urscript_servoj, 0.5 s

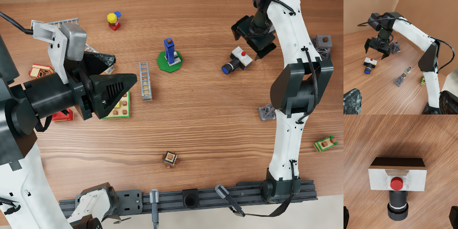R joints 3 137 133 -86 -2 58, 461 -226 103, 0 6 -100, -82 -57 -3, 93. L joints 13 72 109 -87 70 21, 210 128 479, 44 -85 -28, -74 -53 42, 63. Camera -4 50 883, 31 -1 -95, -7 -100 -1
servoj([0.0539, 2.3873, 2.3254, -1.5071, -0.0297, 1.0052]) # right
rq_move(5) # right
servoj([0.2240, 1.2560, 1.9035, -1.5172, 1.2145, 0.3581]) # left
rq_move(85) # left

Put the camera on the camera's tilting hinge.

servoj([0.0684, 2.4038, 2.3014, -1.4694, 0.0245, 1.0791]) # right
servoj([0.2251, 1.2600, 1.9029, -1.5269, 1.2118, 0.3669]) # left
rq_move(84) # left
